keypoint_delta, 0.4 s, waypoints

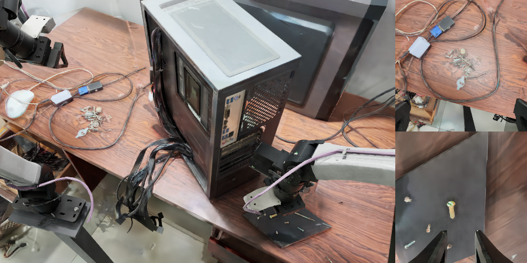R 217 765 333, 0 100 2, -33 -2 94, 23. L -403 512 636, 12 87 48, 97 -1 -23, 90. Camera 827, 0 79 61, 100 0 0

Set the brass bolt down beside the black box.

R501536493502498498502501488
